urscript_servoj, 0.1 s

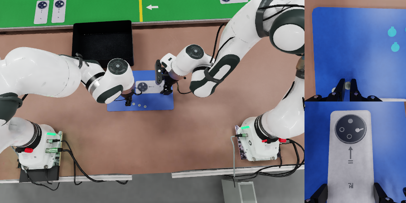R joints 23 29 25 -143 -30 183 -15, 256 -76 9, 0 33 -94, 100 1 0, 73. L joints -95 18 24 -143 -19 160 -144, 186 95 27, 0 -1 -100, 100 2 0, 12. Camera -158 -8 1029, 31 -1 -95, -4 -100 0
servoj([0.3964, 0.4994, 0.4399, -2.4966, -0.5297, 3.1974, -0.2694]) # right
rq_move(46) # right
servoj([-1.6538, 0.3228, 0.4189, -2.4889, -0.3353, 2.7958, -2.5146]) # left
rq_move(221) # left

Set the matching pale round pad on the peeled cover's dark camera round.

rq_move(84) # right
servoj([-1.6254, 0.3521, 0.4458, -2.3680, -0.3014, 2.6838, -2.4929]) # left
rq_move(243) # left
